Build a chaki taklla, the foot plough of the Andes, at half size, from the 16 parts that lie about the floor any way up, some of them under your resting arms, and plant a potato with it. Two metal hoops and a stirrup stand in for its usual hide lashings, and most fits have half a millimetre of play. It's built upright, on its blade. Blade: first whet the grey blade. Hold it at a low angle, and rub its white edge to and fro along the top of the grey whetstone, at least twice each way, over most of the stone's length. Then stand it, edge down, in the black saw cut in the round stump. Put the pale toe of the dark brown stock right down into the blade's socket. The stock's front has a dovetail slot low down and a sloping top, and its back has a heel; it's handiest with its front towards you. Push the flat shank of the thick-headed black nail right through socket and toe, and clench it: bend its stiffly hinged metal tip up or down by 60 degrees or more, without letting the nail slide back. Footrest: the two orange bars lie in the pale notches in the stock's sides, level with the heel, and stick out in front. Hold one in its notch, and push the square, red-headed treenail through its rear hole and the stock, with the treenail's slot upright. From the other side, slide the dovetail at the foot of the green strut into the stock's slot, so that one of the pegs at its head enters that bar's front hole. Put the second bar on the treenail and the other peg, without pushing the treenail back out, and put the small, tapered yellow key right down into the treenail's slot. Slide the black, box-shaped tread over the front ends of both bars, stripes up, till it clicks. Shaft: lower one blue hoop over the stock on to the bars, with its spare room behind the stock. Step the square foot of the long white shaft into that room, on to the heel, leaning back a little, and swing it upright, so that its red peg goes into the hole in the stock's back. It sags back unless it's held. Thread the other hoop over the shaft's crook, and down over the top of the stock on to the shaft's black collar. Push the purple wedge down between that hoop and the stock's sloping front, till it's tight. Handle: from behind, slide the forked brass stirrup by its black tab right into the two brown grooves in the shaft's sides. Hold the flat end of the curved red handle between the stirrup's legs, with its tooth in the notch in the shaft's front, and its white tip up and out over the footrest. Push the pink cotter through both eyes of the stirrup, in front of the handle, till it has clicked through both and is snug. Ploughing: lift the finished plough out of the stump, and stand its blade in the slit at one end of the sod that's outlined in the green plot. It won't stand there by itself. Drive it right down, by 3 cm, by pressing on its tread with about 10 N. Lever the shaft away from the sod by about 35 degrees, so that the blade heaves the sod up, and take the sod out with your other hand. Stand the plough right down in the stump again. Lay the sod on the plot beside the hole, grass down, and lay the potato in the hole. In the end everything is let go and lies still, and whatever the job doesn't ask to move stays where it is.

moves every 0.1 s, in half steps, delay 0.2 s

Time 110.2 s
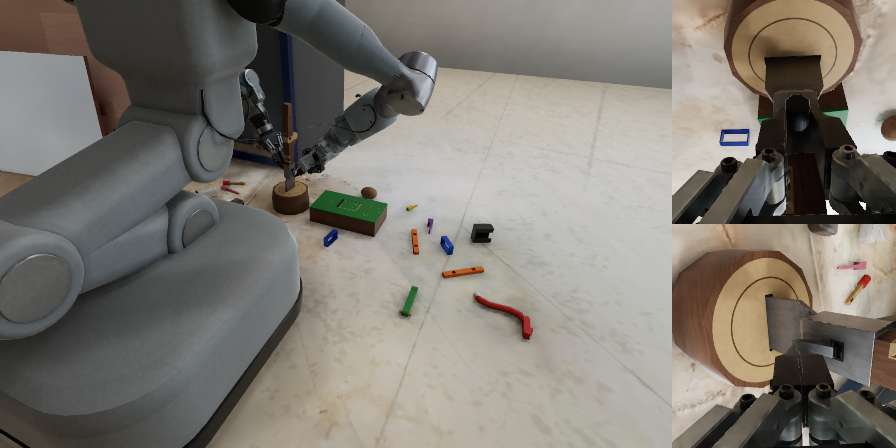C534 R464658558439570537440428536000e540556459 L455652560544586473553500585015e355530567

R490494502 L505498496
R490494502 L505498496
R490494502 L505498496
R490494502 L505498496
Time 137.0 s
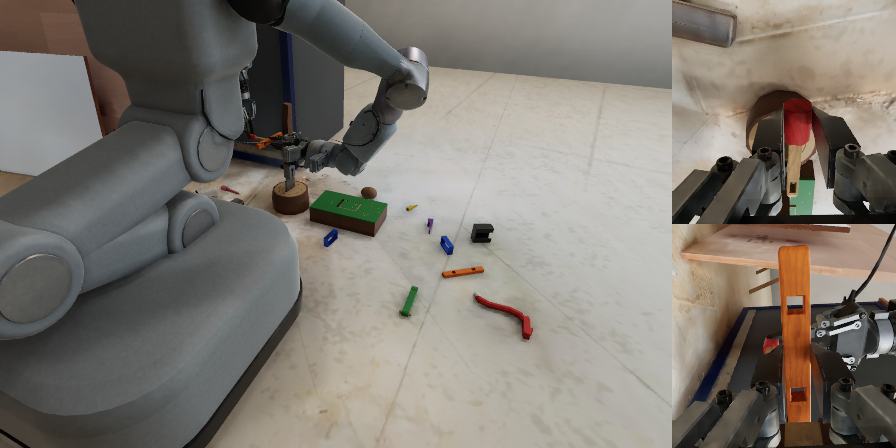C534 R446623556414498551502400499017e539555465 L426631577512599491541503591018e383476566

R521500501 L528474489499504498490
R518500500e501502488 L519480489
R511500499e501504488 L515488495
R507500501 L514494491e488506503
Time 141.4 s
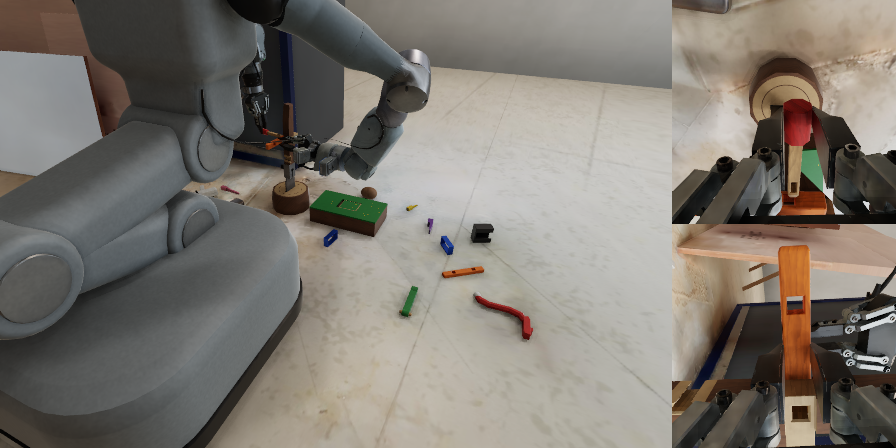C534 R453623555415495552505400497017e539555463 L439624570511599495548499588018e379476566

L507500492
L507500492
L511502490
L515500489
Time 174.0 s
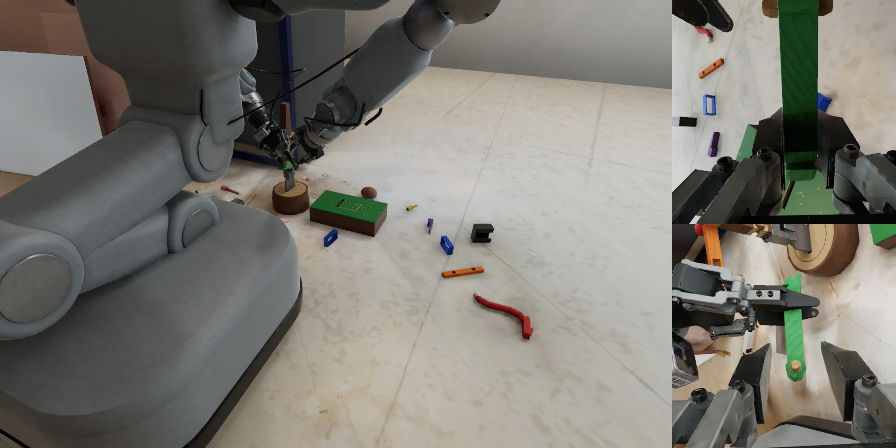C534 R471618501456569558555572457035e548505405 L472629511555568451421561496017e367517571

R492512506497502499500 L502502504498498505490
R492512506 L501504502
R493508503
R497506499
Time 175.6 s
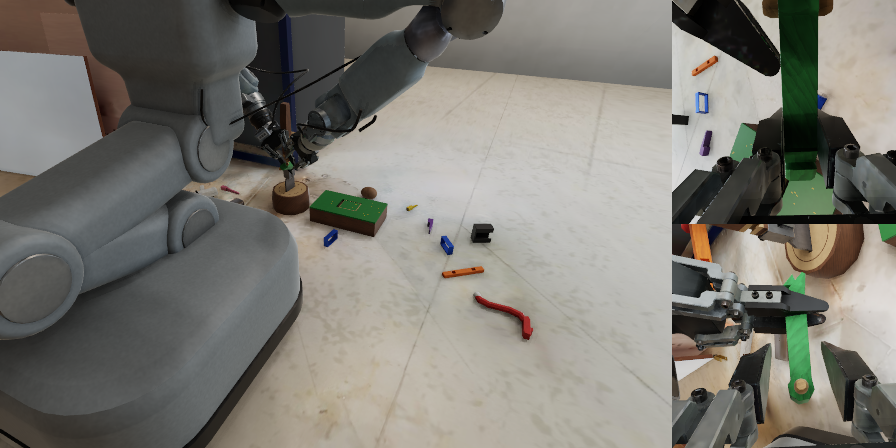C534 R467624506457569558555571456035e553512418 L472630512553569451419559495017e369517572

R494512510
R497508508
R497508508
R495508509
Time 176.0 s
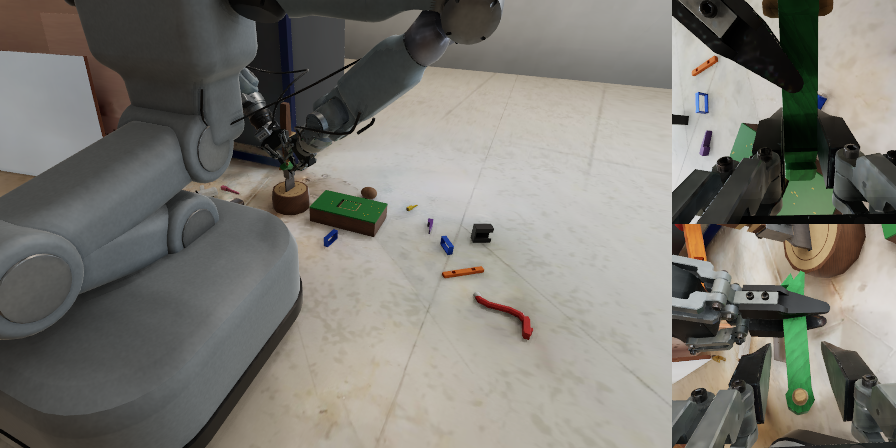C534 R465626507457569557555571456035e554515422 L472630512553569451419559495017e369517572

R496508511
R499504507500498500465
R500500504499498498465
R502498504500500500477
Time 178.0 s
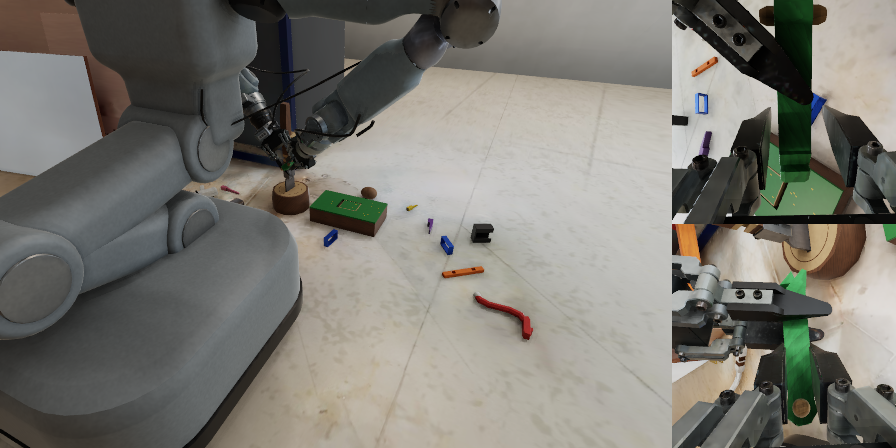C534 R465629509457570557556571457015e554516426 L472630512553569450419558494035e369517572

hold
L494492510
R497498499 L485482516
R497498499 L479472521
L478470519
L480472518
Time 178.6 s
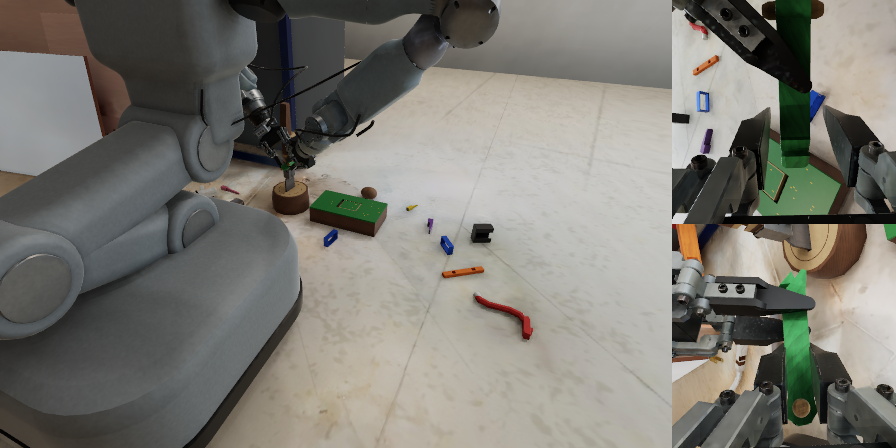C534 R465628509457570557556571457015e554516426 L470628514553569450419558494035e366515572

L484476517
L490486507
L496496502
hold
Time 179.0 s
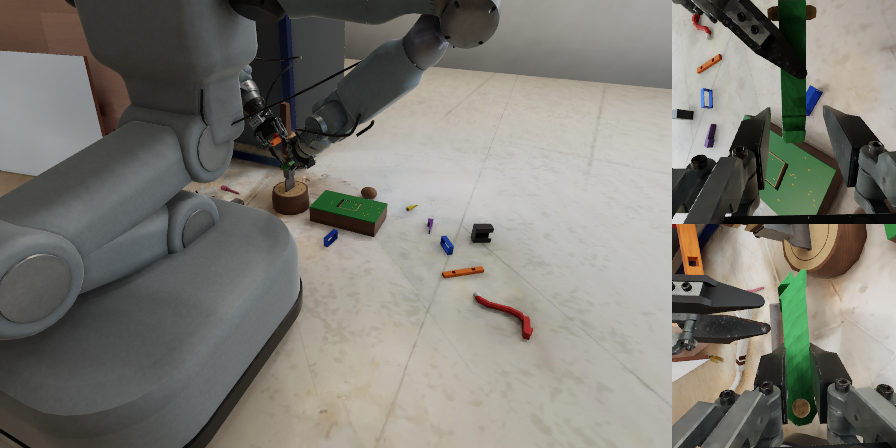C534 R465628509456570557556571457015e554516425 L467622518553569451419559495035e361510571

hold
hold
R504496522495510504490 L490480516499492498514
R507494543494518510490 L483458530500484496514
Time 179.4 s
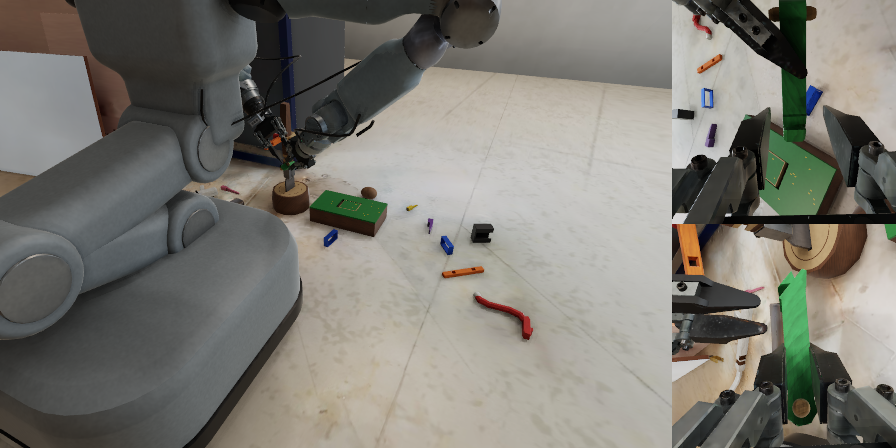C534 R465628509456570557556571457015e554517426 L467622517553569450419558495035e360509571

R506490559497518512490 L481444540500478496510
R510494559496520511490 L481440535499480494500
R513494560496520511490 L480442538499480494500
R510494559494520512490 L479446541499478494500
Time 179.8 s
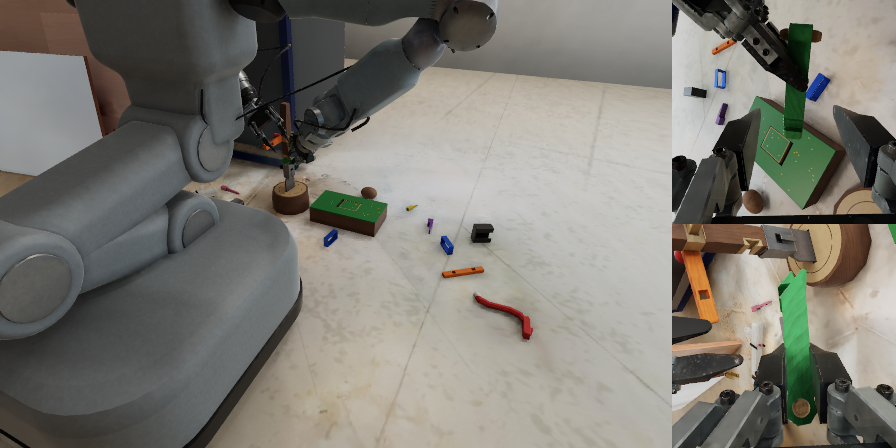C534 R466627517458569559544572447015e555518430 L463614524560567457422560485049e349505569

R513494560494522512490 L479446541499478494500
R510494559496520511490e497526517 L479446539498478492500
R509498557495522513490e495532513 L474460548500474491500
R509502556491526518490 L472472558500470491500
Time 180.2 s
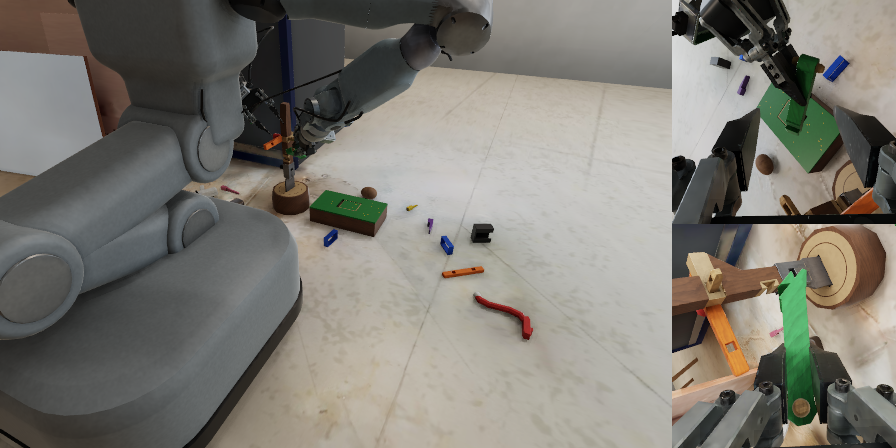C534 R467625529462568562529573438015e555521435 L458603533569564466428564473049e334500563

R504502540495518513490 L478484542499480494500
R500504533495514513490 L479504541499480494500
R498512529492520519490e490538498 L474520552498472492500
R500508529496516515490e488542488 L471526542497476495500
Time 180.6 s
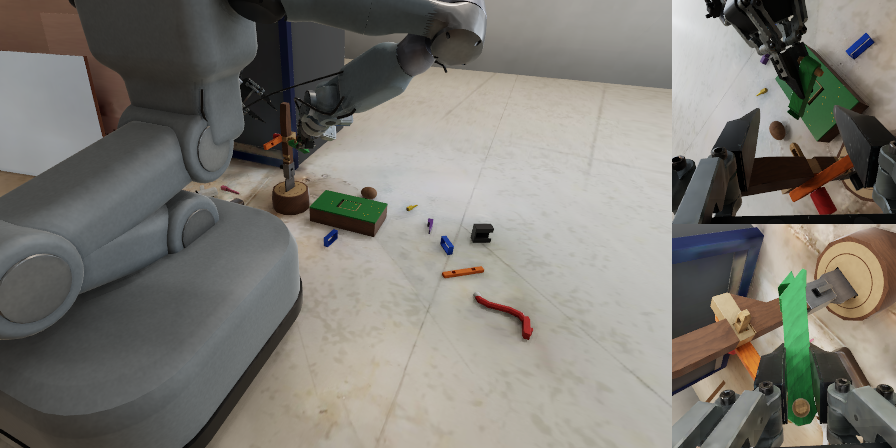C534 R468625539464567565511572431015e554527438 L453598544578560479438567460049e321500555

R496514515493514514490 L476536538498480496500
R492516511492514517490 L477544544500478496500
R489516510494516520490 L469554548500476496500
R489522505491518524490e455580437 L474556548497476495500
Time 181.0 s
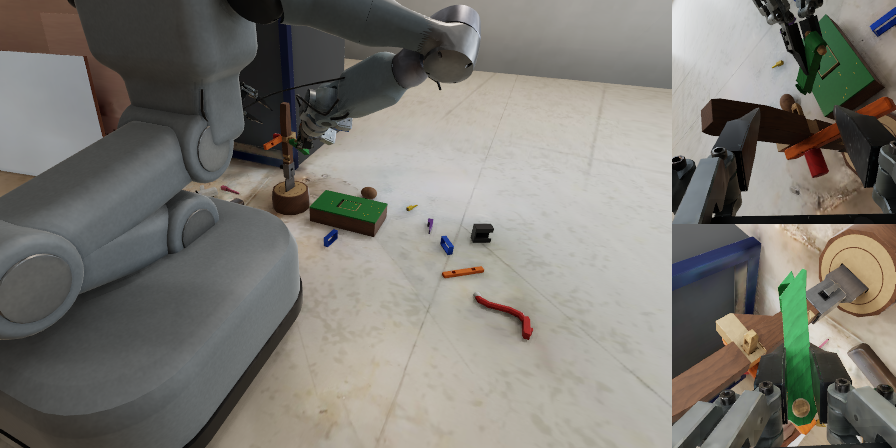C534 R468626543464566566494569428015e551535435 L449603553583555492449570450049e316504551

R487524502491516522490 L478556543498478496500
R492520502493514519490 L482550537499482498500
R496514500496508511490e465542463 L490528520499490498500
R491516500495510513490e461546465 L508520512
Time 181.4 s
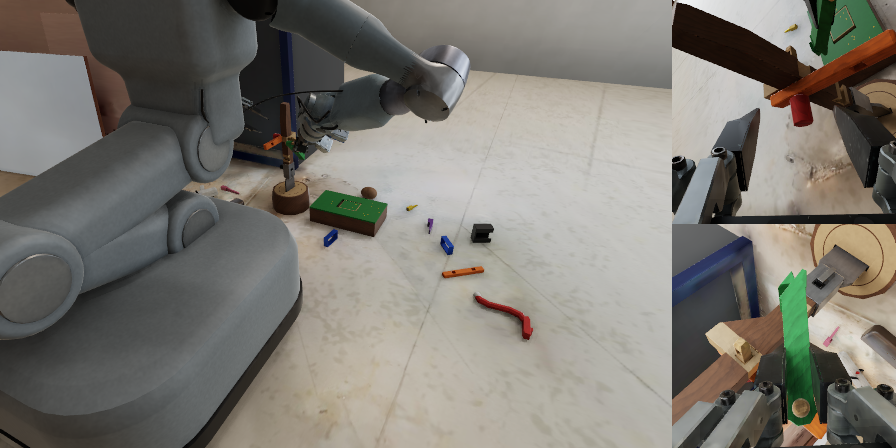C534 R464629545460563567475563426015e543550424 L443614563585552506461571441049e317509552

R486518502493514519490 L522518509
R487520502493512519490 L524516509502498499500
R488514503495508509490e458542476 L510510506
R487508506497504504490 L504502503
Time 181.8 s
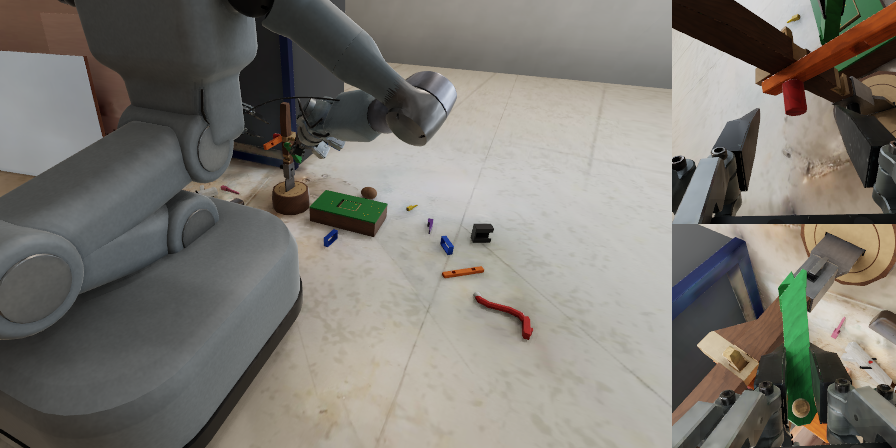C534 R462631545459561568465558426015e537557419 L445617564586551508462571441049e320512554

R483504506 L502500504
R487504506e465530488 L502500504
R487506506498502501490e457538483 L502498504
R487504506 L502498504
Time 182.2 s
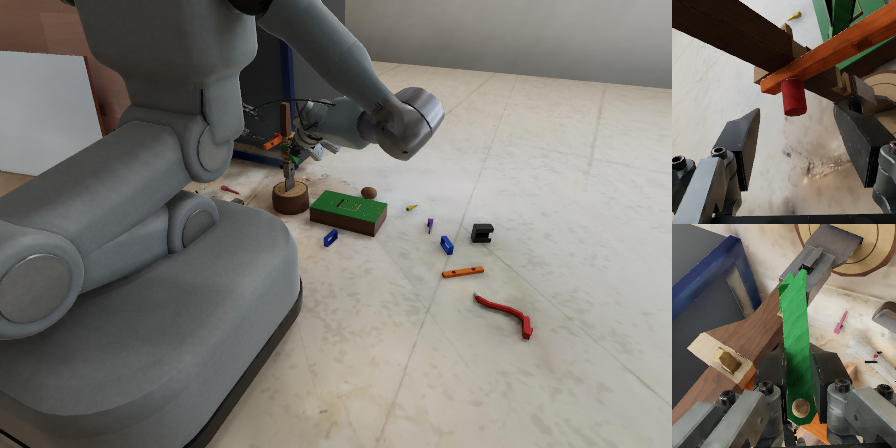C534 R460632547459561568462556427015e531563417 L446618564585551508463571441049e321513555

R493504503 L502498504
R496506502e475516490 L502498504
R497506499e477516489
R499504498
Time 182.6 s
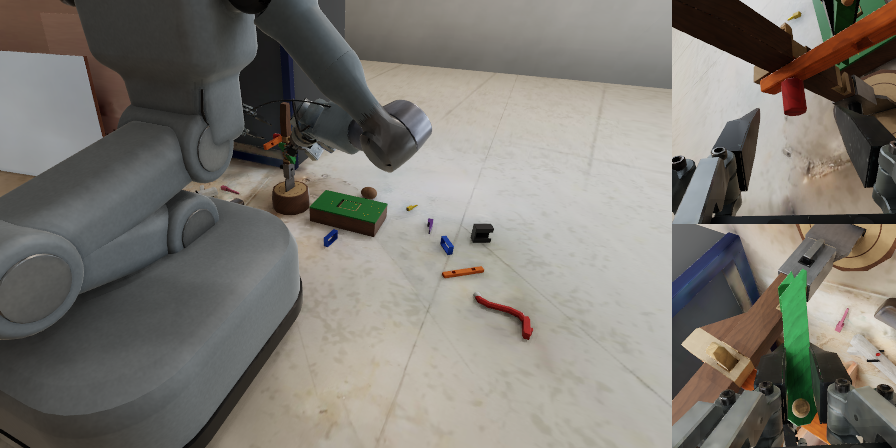C534 R458632548459561568461556427015e526568415 L446618564585551508463571441049e321513555

hold
hold
R496504497
R496504497
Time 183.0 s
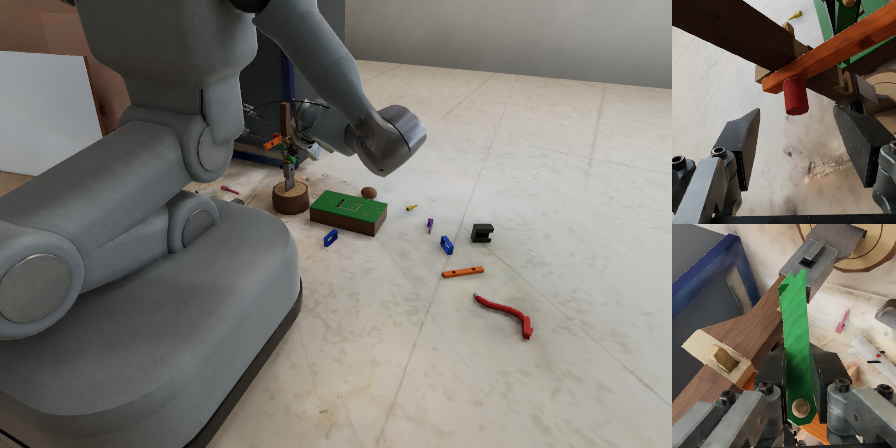C534 R458632548459561568461556427015e524569414 L446618565585551508463572441049e322513555

R497502499
R499502498
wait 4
L513512500497498495488
L527522501495494489488
L518522496495496494491
L513518498
L519512502
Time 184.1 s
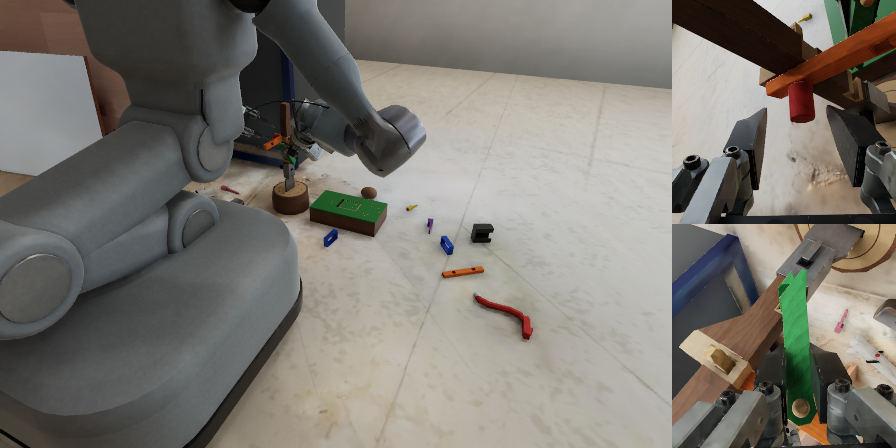C534 R458633548459561568461555427015e524569414 L449620565587547510468572439039e325516557

L520510500
L513510500
L512510501
L511508499
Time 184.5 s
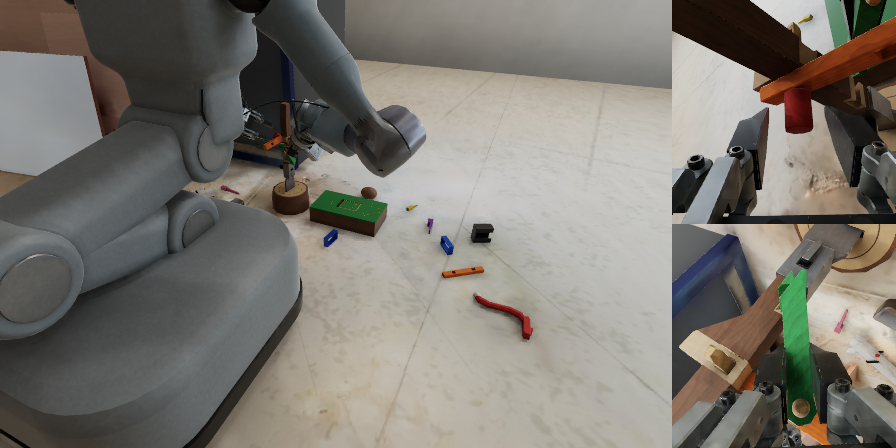C534 R458633548459561568461555427015e524569414 L453622565588547510468572438037e328518559

L504506500499500498464
L500504500499500498464
L499504498500500500476
L501502497500500500484
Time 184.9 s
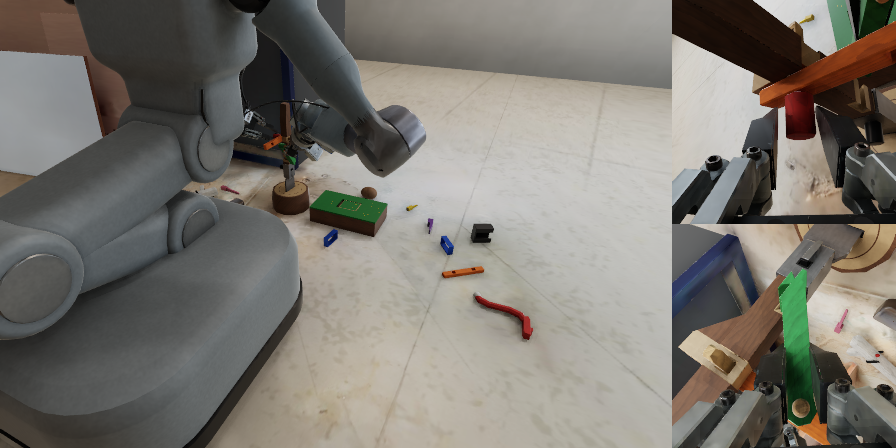C534 R458633548459561568461555427015e524569414 L454623566588546510469572438021e330519560

L499502498500502500484
L498502496500502500484
L500502496490500507490
L502502495480500514490
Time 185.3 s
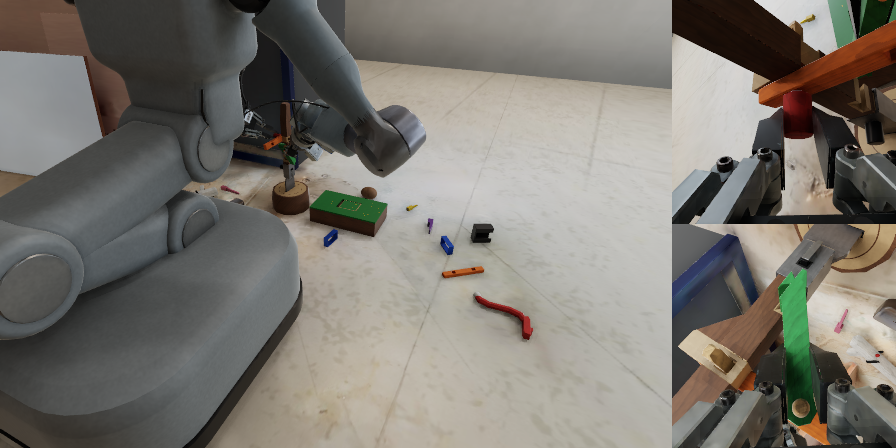C534 R458633548459561568461555427015e524569414 L454623566588546510469572438018e330519560

L504500494486502509490
L506502490
L506502488
L505502487
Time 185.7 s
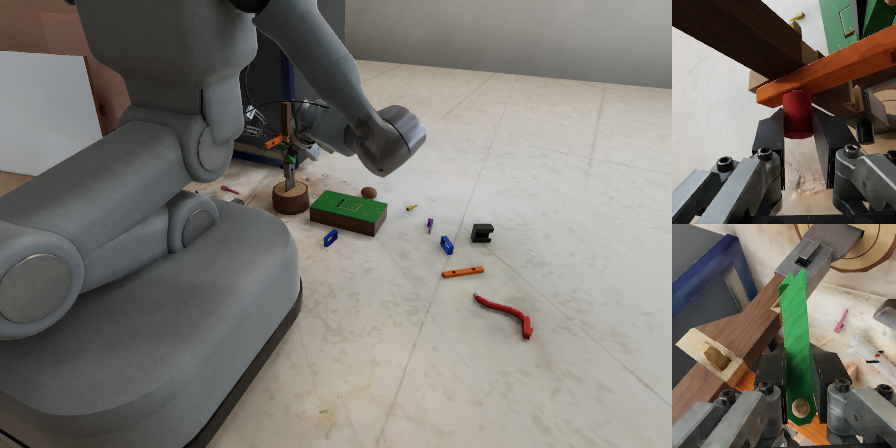C534 R458633548459561568461555427015e524569414 L455624566585552507466565432017e331517561

L503502488
L503502488
L503502488
L501502488
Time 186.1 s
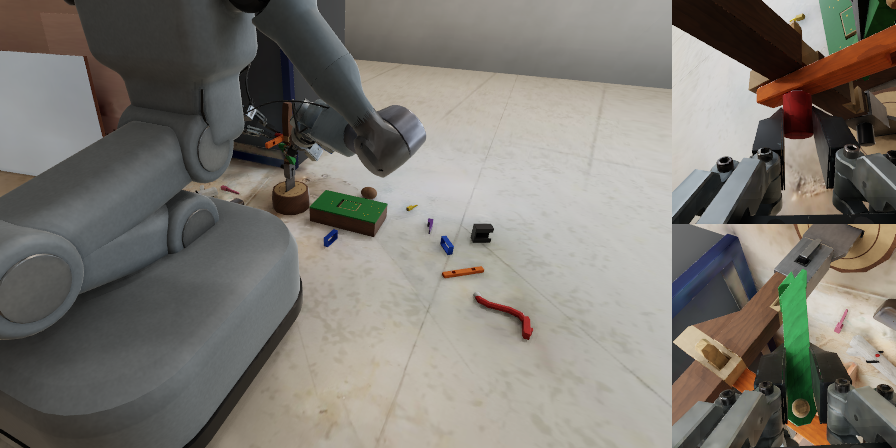C534 R458633548459561568461555427015e524569414 L455624566585552507466565432017e331517561

L502502490
L500502491
L500502491
L500502491
L500500491502502508490
L500496491503502516490
L498498492502502510490
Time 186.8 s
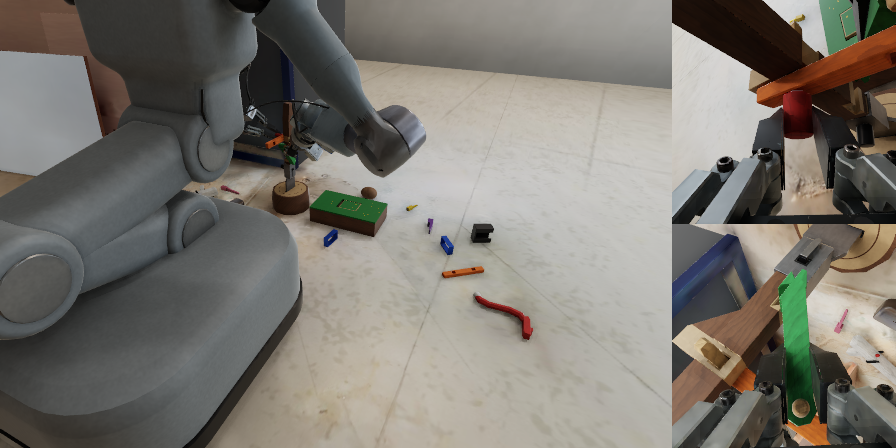C534 R458633548459561568461555427015e524569414 L456623566585552507465565432017e331517561

L497500495
L498500496
hold
hold
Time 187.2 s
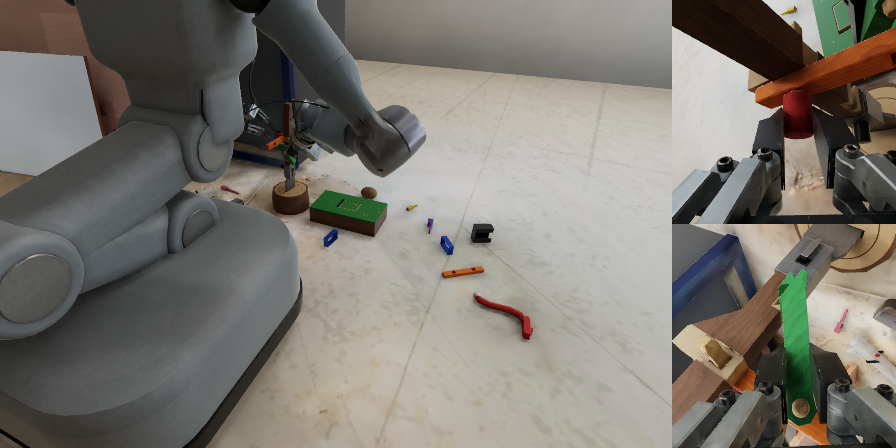C534 R458633548459561568461555427015e524569414 L456623565582557507461564433017e332515561

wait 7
R498500501501500502490
R498500501502500504490
Re466518480
R503500501502500504490e458522478
hold
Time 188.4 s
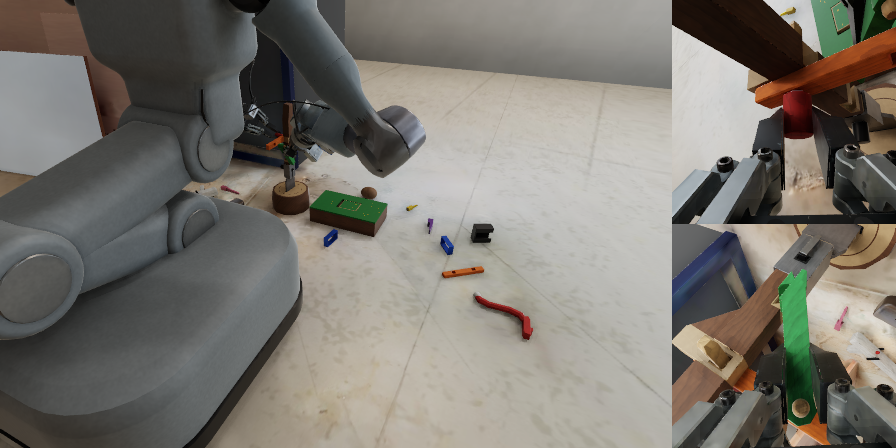C534 R457633548458560568460555427015e523570413 L456623565582557507461564433017e332515561

R505502502
R501500502503500501490e469516486
Re460518481
R502502499502502504490
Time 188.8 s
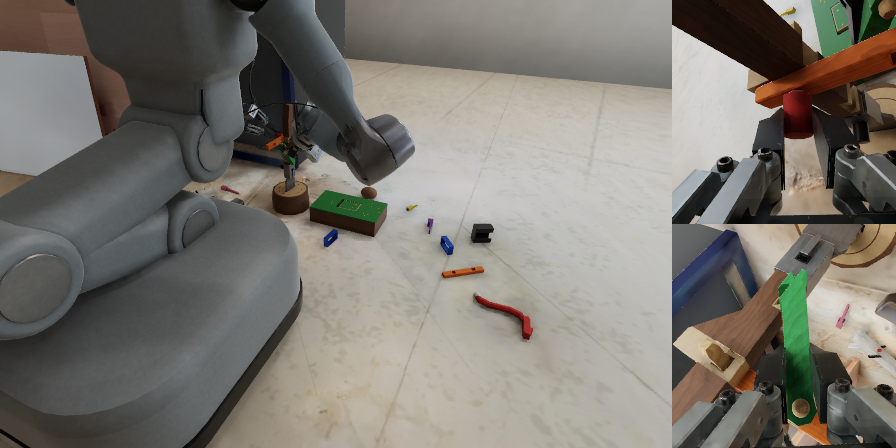C534 R457633548457559569459555427015e518572410 L456623565582557507461564433017e332515561

hold
hold
R501500502502500504490e466514489
Re458518487
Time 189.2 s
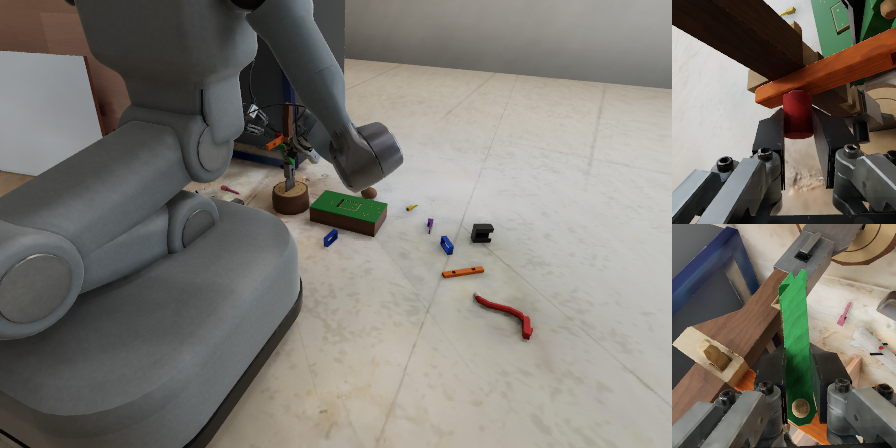C534 R457633548456557569458555428015e512575408 L456623565582557507461564433017e332515561

R503504501
R501502502
R496500502503500501490
R495500503e471514496
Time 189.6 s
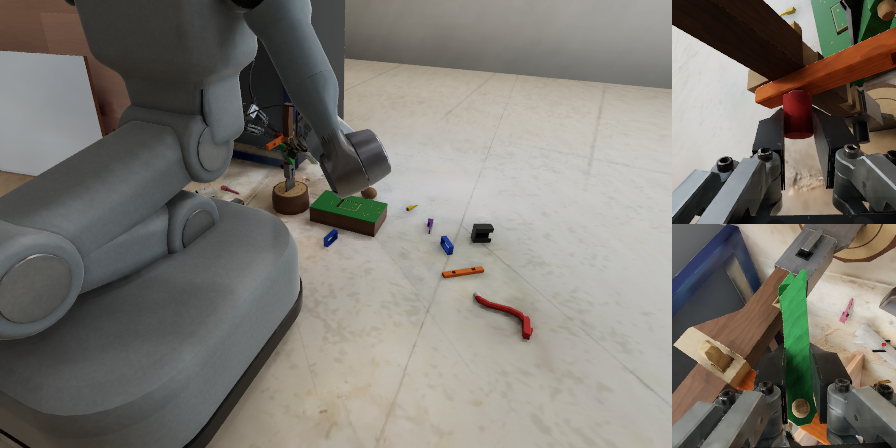C534 R457633548455556570457555428015e507577406 L456623565582557507461564433017e332515561

R495500503e465516497
R493500503
R490498502499500498490
R487494500
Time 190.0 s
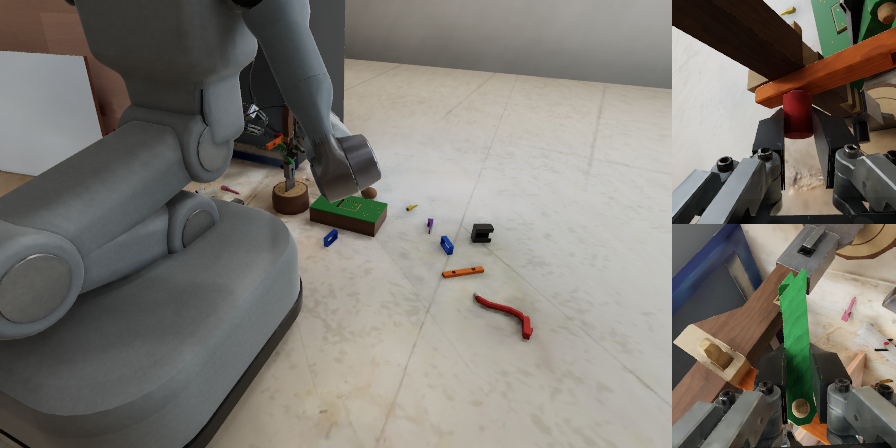C534 R457633549455555570457556429015e503579406 L456623565582557507461564433017e332515561

R484492499499500498490e478508495
R482494500e474510497
R483492501
R487494502
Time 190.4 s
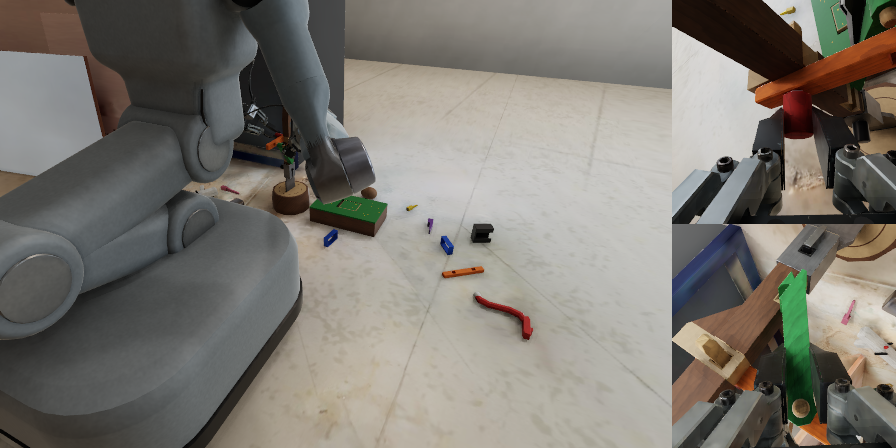C534 R456633549457557570457556429015e501580406 L456623565582557507461564433017e332515561

R486494502
R484494503
R482494504
R486494502
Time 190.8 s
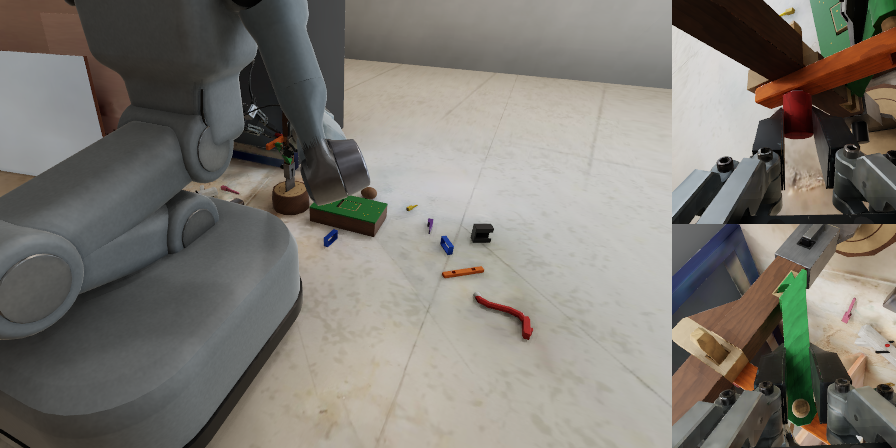C534 R454632549457557570457556429015e499581406 L456623565582557506461564433017e332515561

R487494502
R489494501
R489494501
R488494499
R488494499
R489494501
R489494501
R492494497504496503490
R494494496507492506490
R494494496504494505490
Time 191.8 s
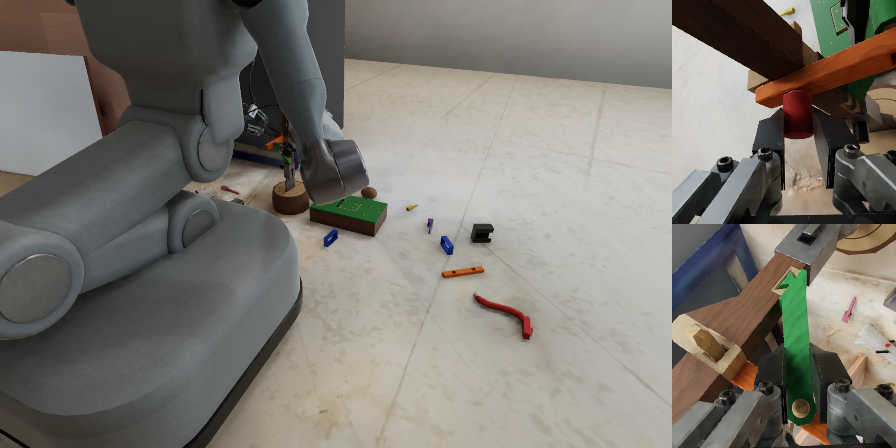C534 R454632550457557570457556429015e499581406 L456623565582557506461564433017e332515561

R495496498
R493494499
R493494499
R493494499
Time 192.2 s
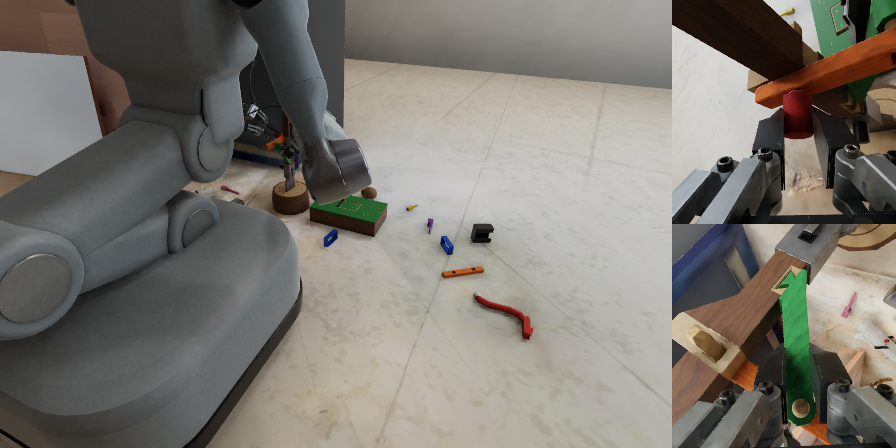C534 R454632550455555570458556429015e499581406 L456623565582557506461564433017e332515561

R493494499
R493494499
R493496499
R493496499
R493496499
R491494500
R487494502
R486496502
R484494503
R482494504502498504490
R482494504e479510503
R486496502e481508502
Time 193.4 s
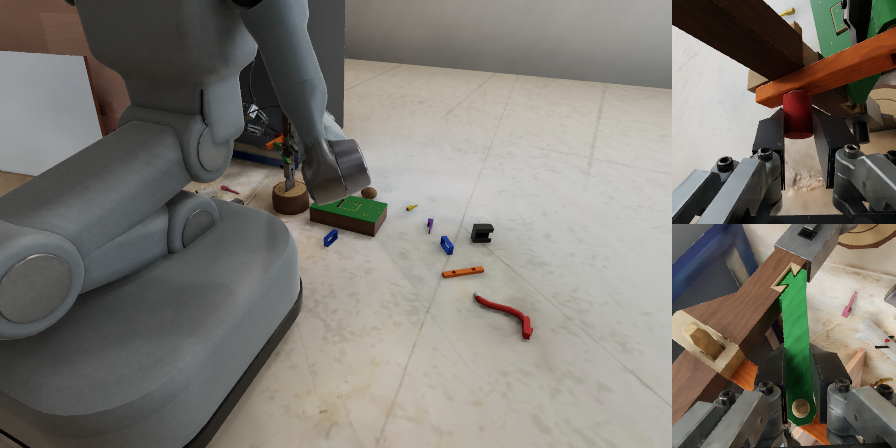C534 R453632550455555570458556429015e499581407 L456623565582557506461564433017e332515561

R491496500
R491496500
R491496500
R491496500
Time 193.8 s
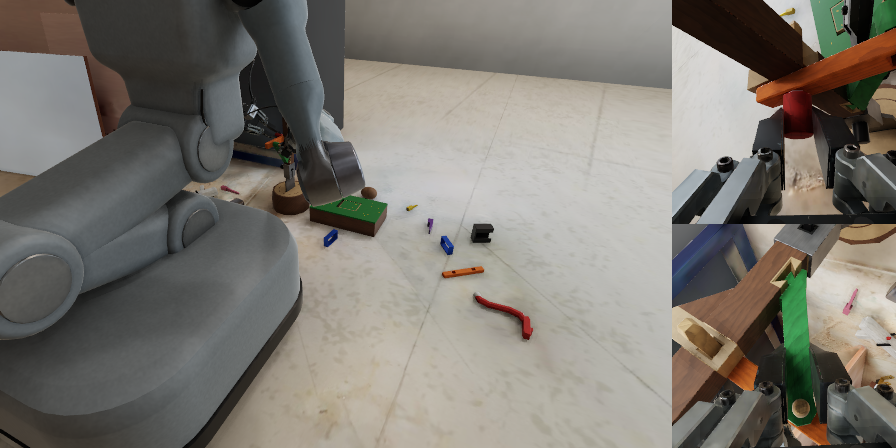C534 R452632551454554571457556429015e497582407 L456623565582557507461564433017e332515561

R491496500
R491496500
R491496500
R491496500501498502517
R491496500501498502517
R493496499501498502514
R504502500499500498505
R504502500
R505502502
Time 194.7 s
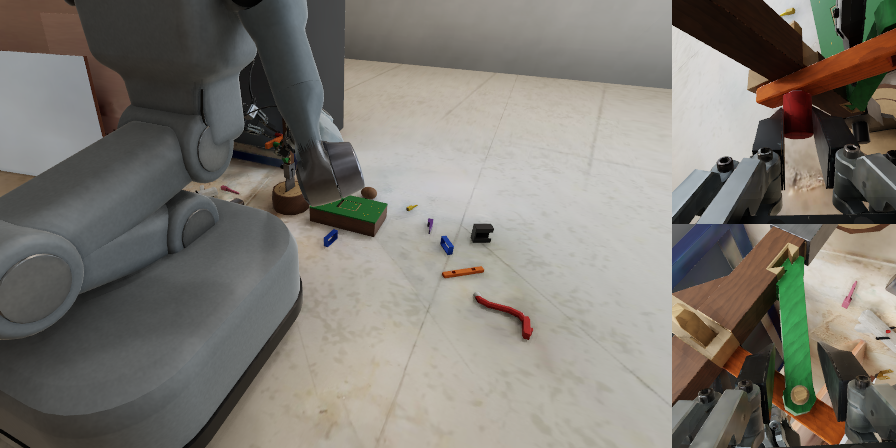C534 R450631550452553570458556429030e497582407 L456623565582557507461564433017e332515561

R504502500
R504502500
R515490484
R527480468
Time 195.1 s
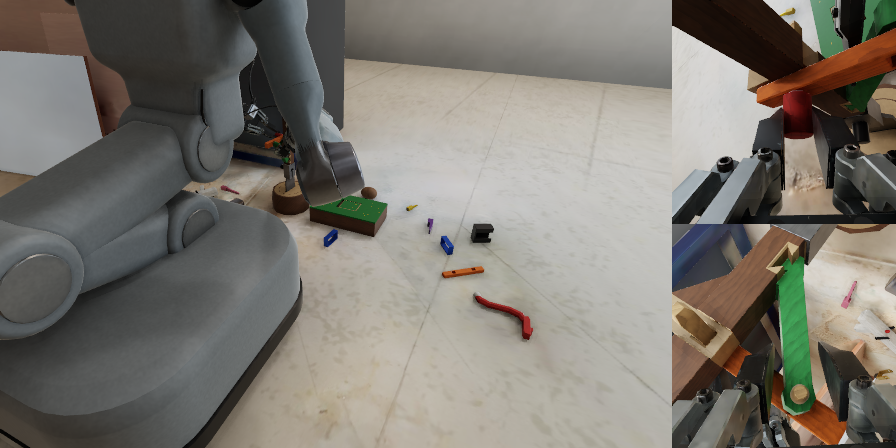C534 R450631550452553570458556429031e497582406 L456623565582557507461564433017e332515561

R545482454497500495532
R554488450498500490532
R548492462498502490522e503476463
R549506468494500487506e499482474
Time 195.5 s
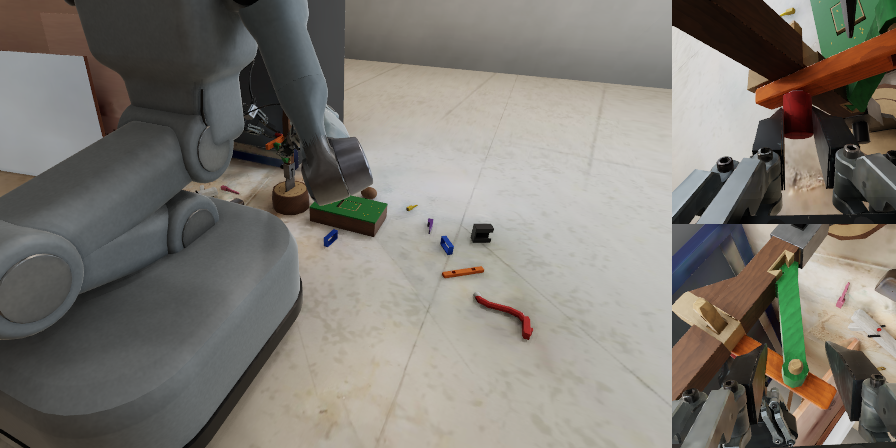C534 R457628542453555569459556428057e500577400 L456623565582557507461564433017e332515561

R560518467491500482500
R570526465492500477500
R544518477493500486500
R544516477494500487500
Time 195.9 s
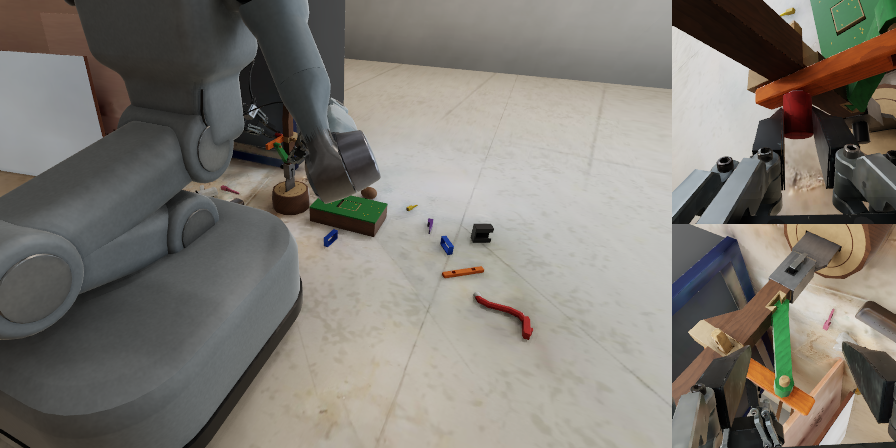C534 R465629536458562567465557425062e503573396 L456623565582557507461564433017e332515561

R557520471491500482500
R571528462490500478500
R543516478496500486500
R544516477494500487500e506486488
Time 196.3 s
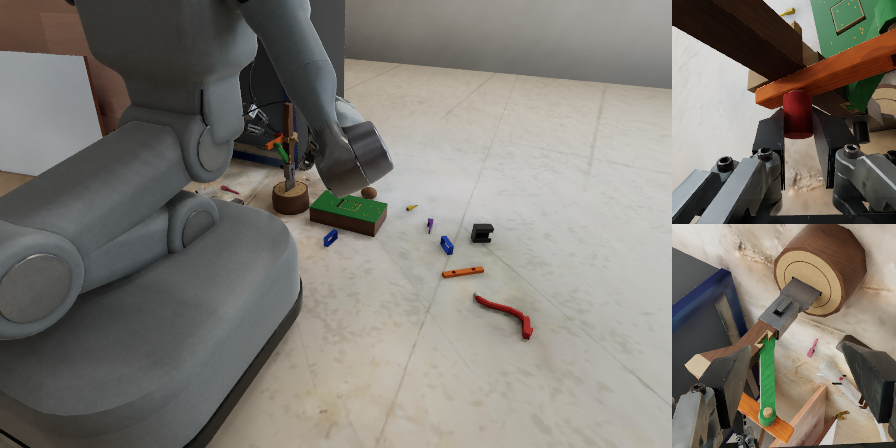C534 R475634531465570563471556422062e507568393 L456623565582557507461564433017e332515561

R556520469491500482500
R571524464492500477500
R544516477494500487500
R544516477494500487500
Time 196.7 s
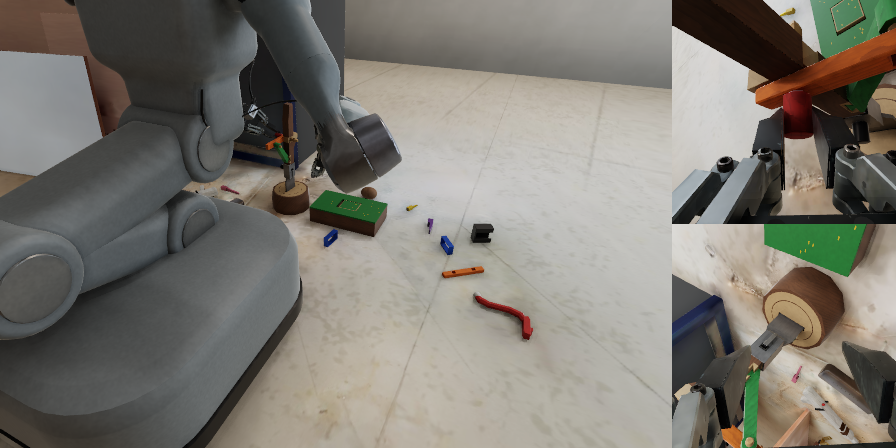C534 R484637525472576559478555419062e509565390 L456623565582557507461564433017e332515561

R558522468491500482500
R571526462490500478500
R546518476493500486500
R548518475493502486500
